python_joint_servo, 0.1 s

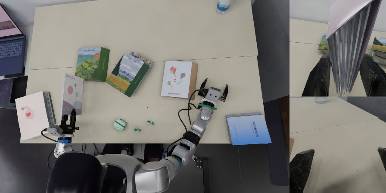R joints -17 -25 -27 35 15 -3 8, 349 -409 35, 89 -40 -21, -39 -92 5, 82. L joints 29 10 24 -33 -34 6 -28, 231 239 123, 99 -10 0, -10 -98 16, 32. Camera 134 -206 870, 19 14 -97, -1 -99 -15
right.servo_j([-0.304, -0.444, -0.471, 0.614, 0.263, -0.061, 0.138])
right.gripper.move(0.082)
left.servo_j([0.500, 0.167, 0.425, -0.583, -0.587, 0.106, -0.482])
left.gripper.move(0.032)

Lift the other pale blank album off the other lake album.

left.servo_j([0.511, 0.173, 0.505, -0.604, -1.074, 0.388, -0.416])
left.gripper.move(0.000)
